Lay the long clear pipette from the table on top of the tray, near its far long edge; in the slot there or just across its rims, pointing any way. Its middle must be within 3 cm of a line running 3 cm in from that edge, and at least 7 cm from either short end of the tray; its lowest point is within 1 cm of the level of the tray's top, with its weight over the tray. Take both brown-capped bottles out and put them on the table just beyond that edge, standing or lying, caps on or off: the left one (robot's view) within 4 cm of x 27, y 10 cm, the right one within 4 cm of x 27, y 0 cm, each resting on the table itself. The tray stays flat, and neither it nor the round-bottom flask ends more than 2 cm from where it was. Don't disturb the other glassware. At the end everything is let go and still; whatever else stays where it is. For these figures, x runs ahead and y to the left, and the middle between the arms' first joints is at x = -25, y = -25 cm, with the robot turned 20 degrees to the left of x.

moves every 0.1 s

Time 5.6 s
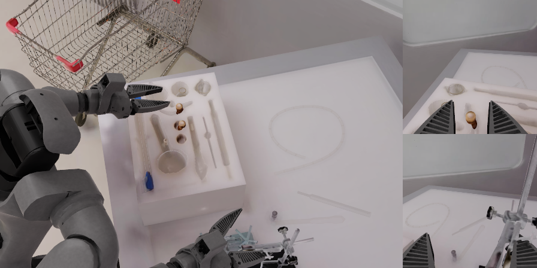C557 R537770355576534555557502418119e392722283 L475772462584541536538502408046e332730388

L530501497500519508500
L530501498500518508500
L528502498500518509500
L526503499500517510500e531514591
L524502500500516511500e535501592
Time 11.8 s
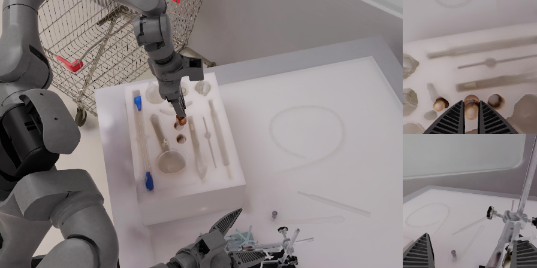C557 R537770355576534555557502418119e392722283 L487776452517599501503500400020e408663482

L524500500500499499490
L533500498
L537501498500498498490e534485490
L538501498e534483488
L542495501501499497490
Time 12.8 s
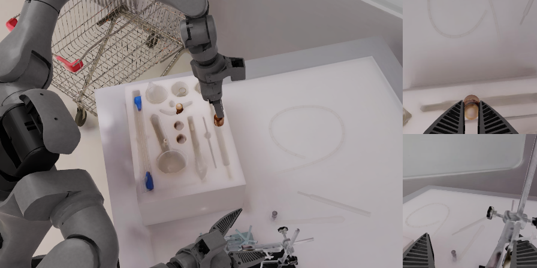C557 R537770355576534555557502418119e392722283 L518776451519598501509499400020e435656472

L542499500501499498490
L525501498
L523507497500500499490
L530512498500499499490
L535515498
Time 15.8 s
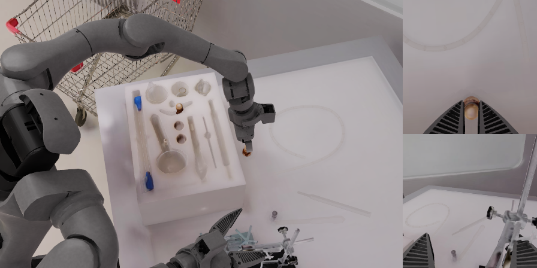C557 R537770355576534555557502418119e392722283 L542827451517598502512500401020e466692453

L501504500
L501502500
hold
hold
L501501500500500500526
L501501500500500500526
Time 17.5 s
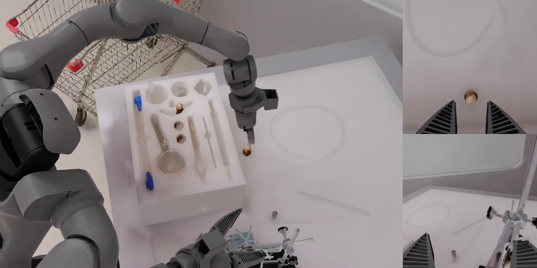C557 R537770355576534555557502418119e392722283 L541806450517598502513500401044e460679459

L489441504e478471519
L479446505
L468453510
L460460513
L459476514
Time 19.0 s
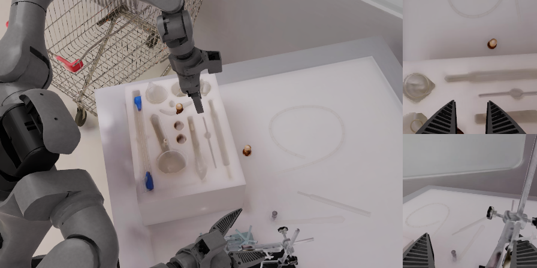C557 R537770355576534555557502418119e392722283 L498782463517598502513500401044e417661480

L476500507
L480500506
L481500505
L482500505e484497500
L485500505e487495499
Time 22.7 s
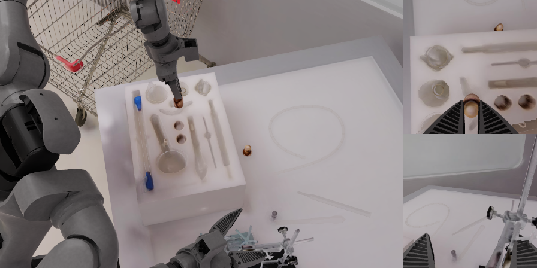C557 R537770355576534555557502418119e392722283 L483775468517599502512500401020e401657480

hold
hold
hold
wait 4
L511500502
L522500503500500499490
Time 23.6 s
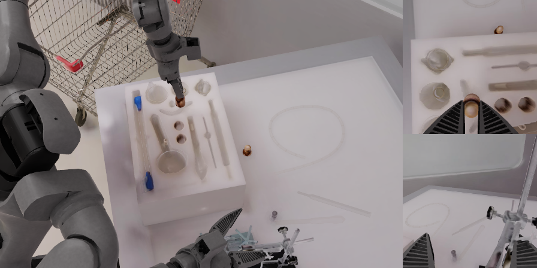C557 R537770355576534555557502418119e392722283 L486775468517598502512500401020e404656479

L531501503
L536502506
L535502506501500499490
L535503506
L536503506500500499490
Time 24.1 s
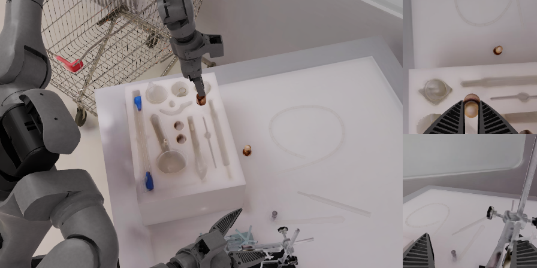C557 R537770355576534555557502418119e392722283 L503774470519598502513499401020e419654477

L537503506
L535504506501501499490
L536504506
L536504505
L535509505
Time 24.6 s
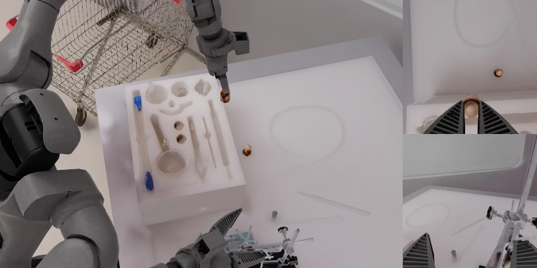C557 R537770355576534555557502418119e392722283 L522775473521598502513499401020e436656472

L533515505500500500490
L531519504
L524527503
L518534501
L515536501
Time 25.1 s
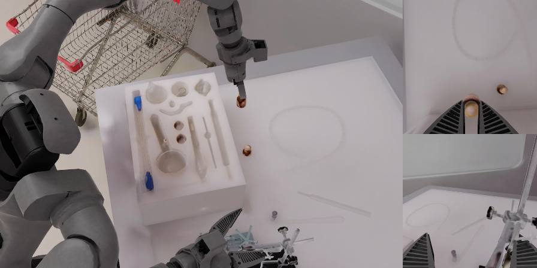C557 R537770355576534555557502418119e392722283 L535786475521598502513499401020e450664466

L510537500
L504539500
L500541500500500501490e514521493
L499541501500500502490e515522492
L501538500
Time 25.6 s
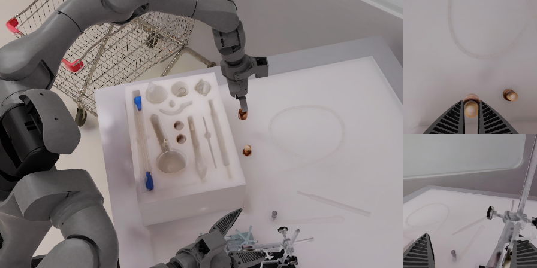C557 R537770355576534555557502418119e392722283 L537804475520598502513499401020e457674463

L500540499500501501490
L499526500
L499523500
L500523502
L498525501501500501490
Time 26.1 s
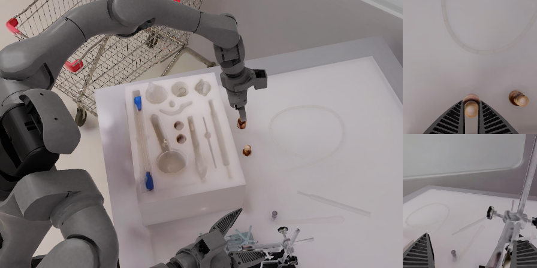C557 R537770355576534555557502418119e392722283 L537817475519598501513499401020e460682460

L498521501
L499516501
L499513502
L500511502500501501490
L499510501
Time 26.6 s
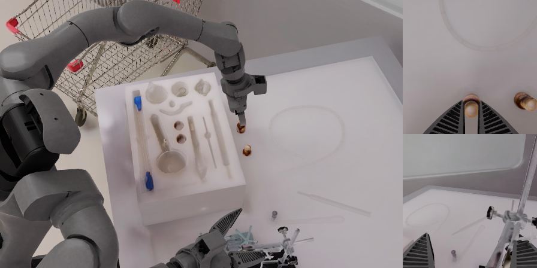C557 R537770355576534555557502418119e392722283 L537823475518598501513499401020e463687458

L498509501e501509498
L498508501
L497507502
L497506503
L499506501
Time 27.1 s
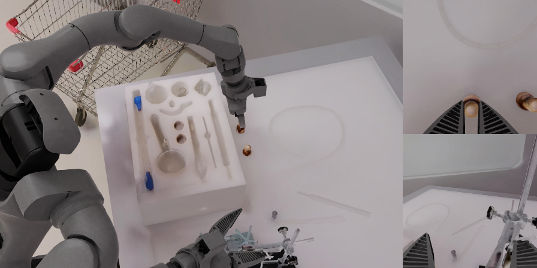C557 R537770355576534555557502418119e392722283 L537825474518598501513499401020e463689457

L499506501
L500504502
L499502502
L499501502
L499501502
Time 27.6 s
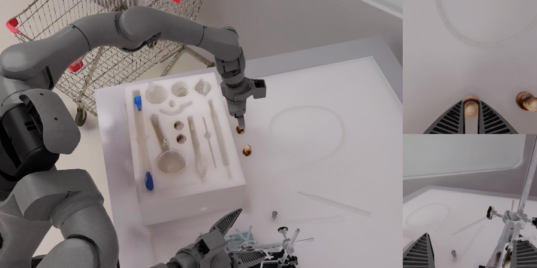C557 R537770355576534555557502418119e392722283 L537827474517598501512499401020e463690456

L500501503
L500501503
L500501502
hold
hold
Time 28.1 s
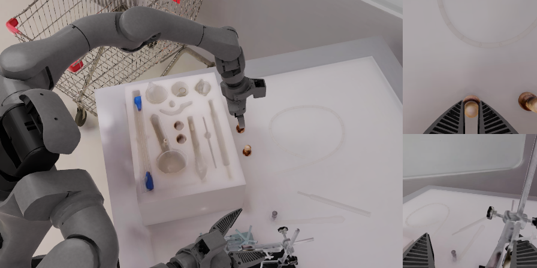C557 R537770355576534555557502418119e392721283 L537827475518598502512500401020e463690456

R491495494 L500500500500500500526
R482491487 L500500500500500500526
R482480493501500499500 L500500500500500500519
R487471502501500498500
R493474505e497477492
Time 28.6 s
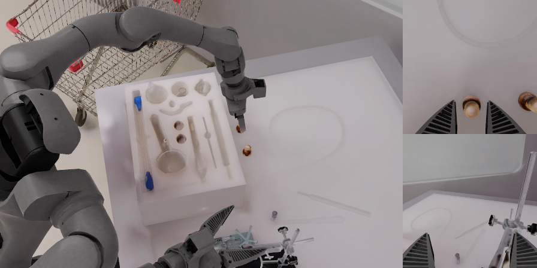C557 R531761354577532555558502418119e389711282 L537827475518598502512499401044e463689457

R508474516501500497500e507511492 L500487500
R520470531502499495500 L500474500
R527475534502500495460 L500463501
R529484530501502497460 L500460502
R529489527500503498460 L500459503
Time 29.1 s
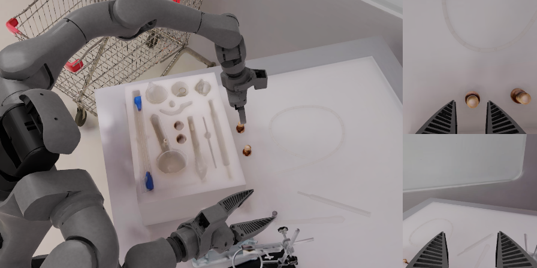C557 R540753366579529554556501417071e397729283 L536814475517598502512500401044e460681460

R520489518501502498472 L500472502
R521498514500504499480 L498473505
R525510514499506501500 L495468507
R529512518499507501500 L496461509
R522506513500505501500 L498471506
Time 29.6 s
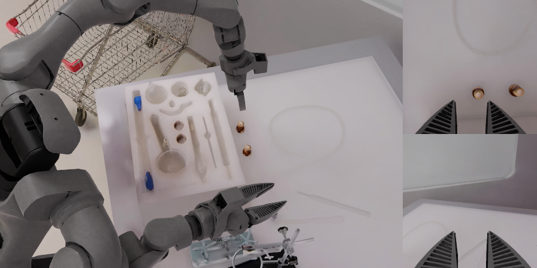C557 R551756374583530548550502413046e410750296 L535800479517598503512500401044e456672463

R521509511499505501500 L496473509499499498500e486484509
R524517510498507502500 L492470512e483482510
R527521513499507503500 L491465517
R520512509500505502500 L494475513
R520513509499505502500 L492478516501500499500
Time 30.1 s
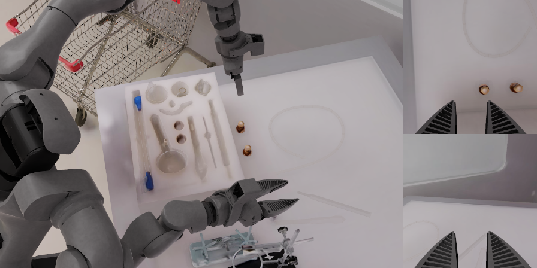C557 R561765379585535539541502409046e420758310 L532787485519598502512499401044e450665466

R523519510498507504500 L489476521
R526522513499508504500 L487472524500500498500
R518512509500505502500 L492481516
R518513509500505502500 L494486512e495485497
R523519508499507504500e523505525 L494488510e498485494
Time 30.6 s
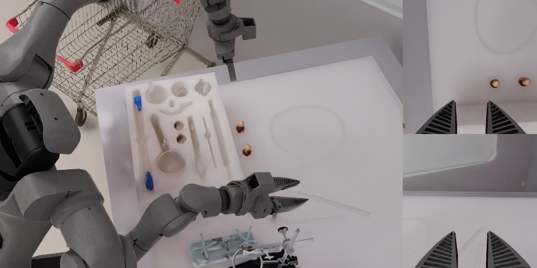C557 R571775384586541529531502405046e427760324 L526779494520598502512499401044e445660468

R527522511500507504500e528506528 L501480509
R518512510500504502500 L500487506
R518513510501504503500 L498495503
R522520510501506505500 L498499501
R525523513501507505500e529501523 L498499500e501492495
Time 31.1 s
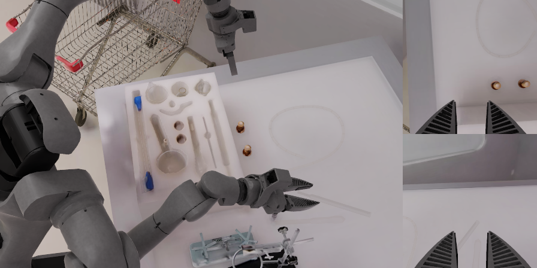C557 R581786388585548520521503402046e437761336 L526776496521598502512500401044e445657467

R516512512501504503500e524505508 L498499500e502491494
R519512508500504502500 L505494497
R523520508501505504500 L501499498
R524525512502506506500 L498501500
R516513510502504504500e524501508 L498501501
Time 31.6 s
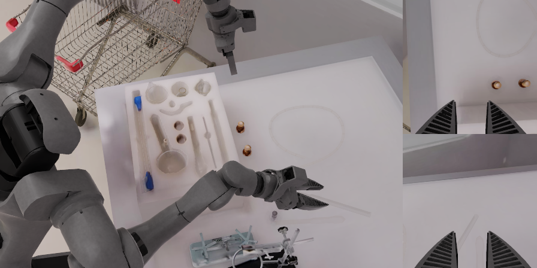C557 R590796392583554514512506401046e449760345 L526775496521598502512500401044e446655465

R516513511502504503500e526502505
R523519507501505504500 Le502493494
R526525509502506506500 Le503492494
R516513510502504503500 L504497500
R516513511502503503500e523496508
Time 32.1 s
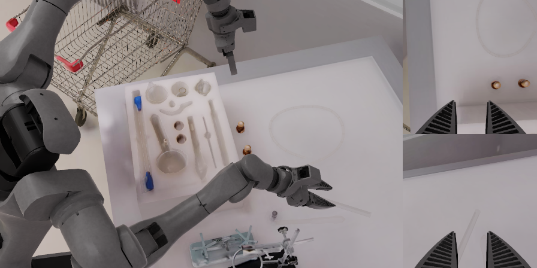C557 R599806396580560509504509400046e460758350 L527775495521598502512499401044e447654464

R520521509502505505500e530494509
R525522506502506505500 L498501501
R518513507502504504500
R514510507502503503500
R513511507502503503500 Le502494495
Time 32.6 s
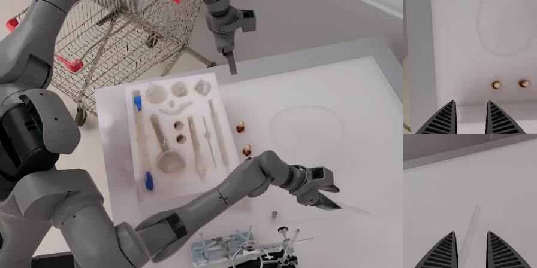C557 R607816398575566504496511401046e472755355 L526775496521598502512499401044e447654464

R512510506502503503500e520494504 Le502494494
R510507507502502502500e517496501 L503498499
R510505502500502501500
R507505502 L498501501
R506503502501501501500 L498501501
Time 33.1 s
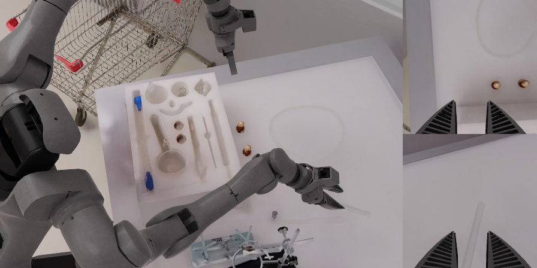C557 R611820400573568503493512401046e478752357 L526775496521598502512499401044e448653462

R506503501
R506502502501501501500
R505503502
R504502503501501501500
R503502502 Le501495496
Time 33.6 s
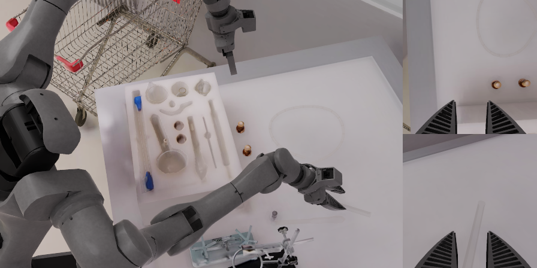C557 R613822400572569502492512401046e481751358 L526775496521598502512499401044e448653462

R503500502e506501497 Le501496496
R502500501e504502496 L502498500
R502499498
L498502502
L498502502
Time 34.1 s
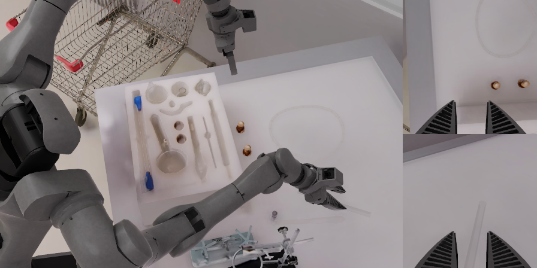C557 R613822401572569503491512401046e482751357 L527775495521598502512499401044e448652461

L499501501
hold
hold
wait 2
R501508501501500500488
R501517501501500500488
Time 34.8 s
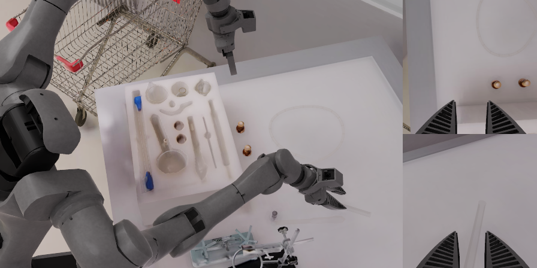C557 R613824401572569503491513401037e482751357 L526775496521598502512499401044e448652461

R500517501500500501494
R501511501
R502506501
R502507499
R502504498500500499474
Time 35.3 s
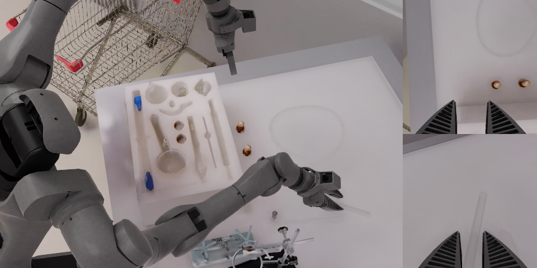C557 R613829401571570503491513401026e483751357 L527775495521598502512499401044e448652461

R502501498500500499474
R501500498499500500489
R501501498499500500494
R501501498499500500494e501502496
R500501499500500500494e501503496
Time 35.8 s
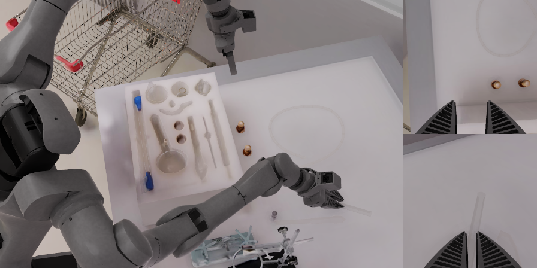C557 R614829401572570503491513401014e484751356 L527775495521598502512499401044e448652461

R500493499500497500490
R499486501500495500490
R498479501500492500490
R497476503501491500490
R498479502500492500490
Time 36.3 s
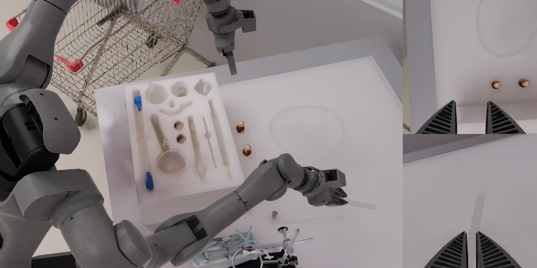C557 R614820400572569510501513401014e483754352 L527775495521598502512499401044e448652461

R498484502500493501490
R498492503500496501490
R499498502
R498501503
R498501503
R498501503
R498501503
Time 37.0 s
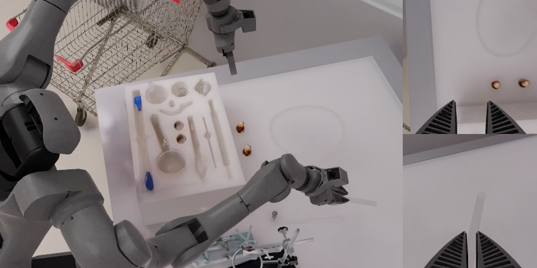C557 R614817401571570513505513401014e483755351 L527775495521598502512499401044e448652461

R499500502
hold
hold
R494494507501496498490
R488489513501492497490
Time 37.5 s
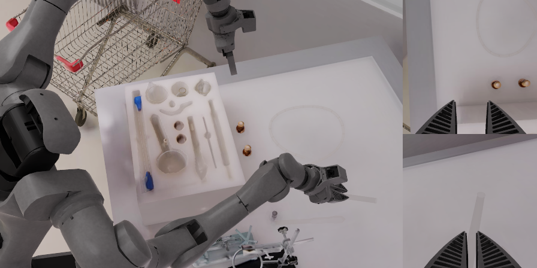C557 R612814403571568516509513401014e482756349 L527775495521598502512499401044e448652461

R478484521501487496490
R473479526502484496490
R470477527502482495490
R470477526501481494490
R469478526501481494490
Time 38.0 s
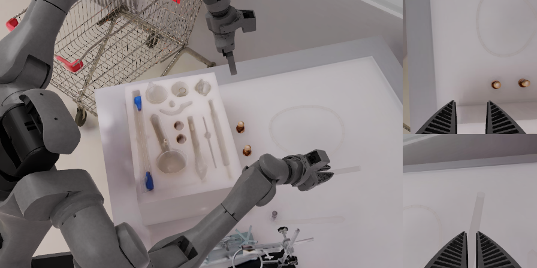C557 R599802418569561539539514409014e478762339 L527775495521598502512499401044e448652461

R470478525501482495490
R472480522501483496490
R474482520500484496490
R480488513500488496490
R479488513500487497490
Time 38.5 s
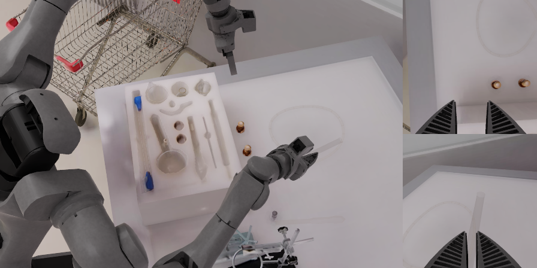C557 R586793428560555557562512423014e480765329 L527775495521598502512499401044e448652461

R474486516500485497490
R480488512499488497490
R480487512499488497490
R474485515499485496490
R480488511500488497490e518496480
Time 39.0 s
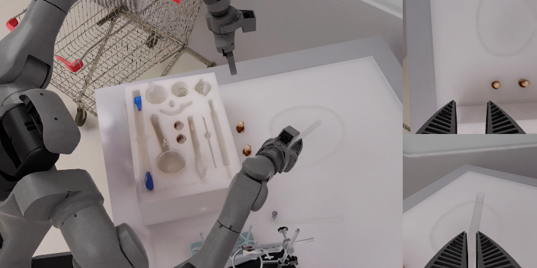C557 R574787436548553570579508440014e485765321 L527775495521598502512499401044e448652461

R481489509499488497490e521494480
R477486512499485496490
R482488510499489497490
R482489508499489497490
R472488512498484497490
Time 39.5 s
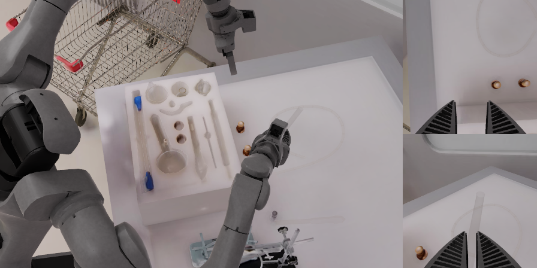C557 R562783441533553578591503459013e494761313 L527775495521598502512499401044e448652461

R481490507499488497490e522488486
R483489506499488497490e523486486
R474489509498485496490
R483489507498489497490
R483489507498489497490
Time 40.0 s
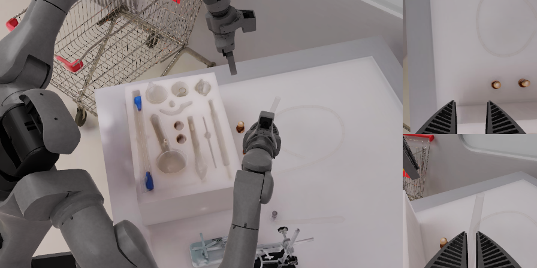C557 R550779445517555582598499480013e504755308 L527775495521598502512499401044e448652461

R473490508498485497490
R483491505499489497490e519485494
R487489506499489496490e520483497
R474489509498485496490
R485489507499490497490
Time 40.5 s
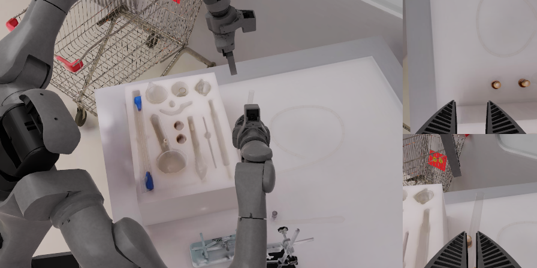C557 R537777449500558582600495504013e513748307 L527775495521598502512499401044e448652461

R486489507499489497490
R474493509497485497490
R485491507498490497490
R487498507498491498490
R476511506495488500490
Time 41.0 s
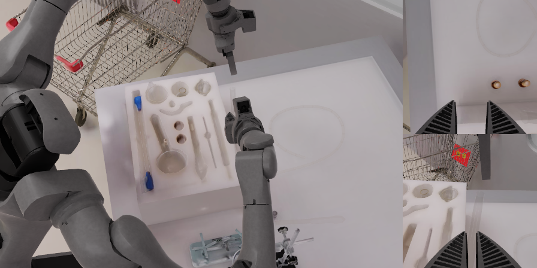C557 R525778451484563576597495524013e519743311 L527775495521598502512499401044e448652461

R478508506496490501490
R487509506496494501490
R488517503495496502490
R490517502495497502490
R492514501497498502490
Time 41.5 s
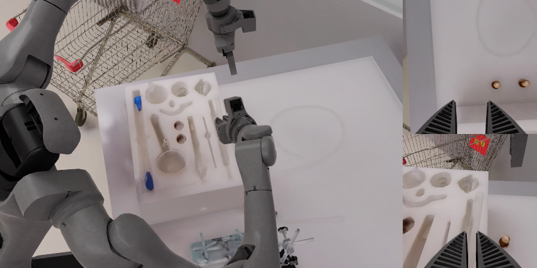C557 R517786452474568569594501534013e521741317 L527775495521598502512499401044e448652461

R495510501498498501490
R496509501498499501490
R497507502498499501490
R496506501
R498505501499499500490
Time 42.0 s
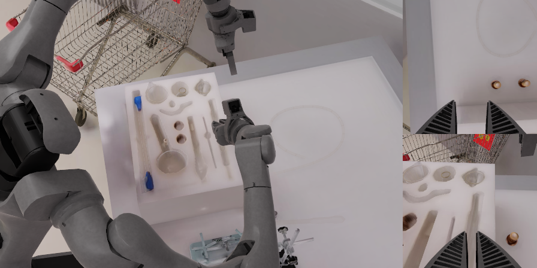C557 R515790452472569566594505535013e520741319 L527775495521598502512499401044e448652461

R498505501
R499503501499499500490
R499503502
R500503502
R500503501
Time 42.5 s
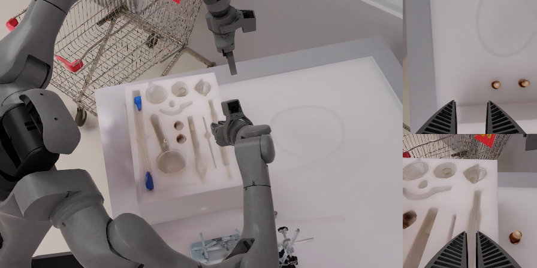C557 R514792452471570565593506536013e520741320 L527775495521598502512499401044e448652461

R501503501
R500502500
hold
hold
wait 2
R500501500500500500523
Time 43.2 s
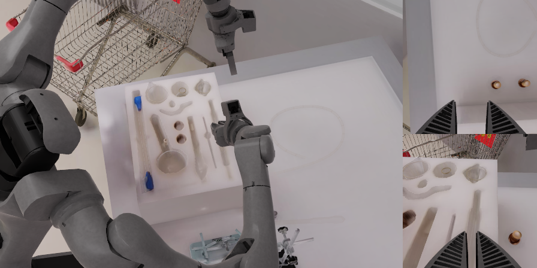C557 R514793453471570565593505536015e520741320 L527775495521598502512499401044e448652461

R500501500500500500523
R500488499501500501519
R501475499503500501500
R502462492505500502500
R502455485506500503500
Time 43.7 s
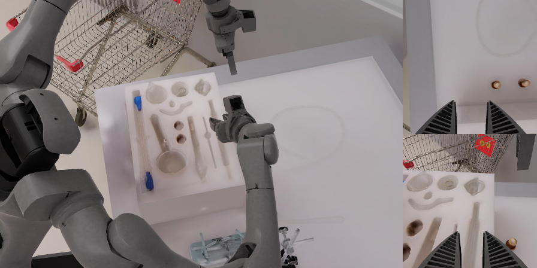C557 R515781451470566569593505536034e521740317 L527775495521598502512499401044e448652461

R502465483505500503500
R502477484503500502500
R500489491
R499496496
R497499499
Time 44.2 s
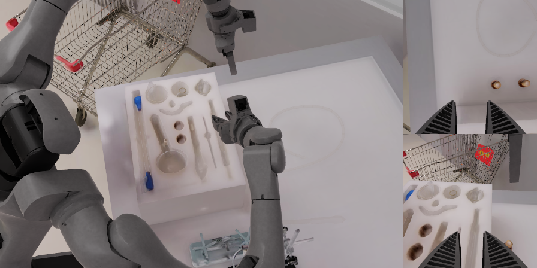C557 R516773447469563572593505536034e523738311 L527775495521598502512499401044e448652461

R498499499
R498499499
R498499500
hold
hold
hold
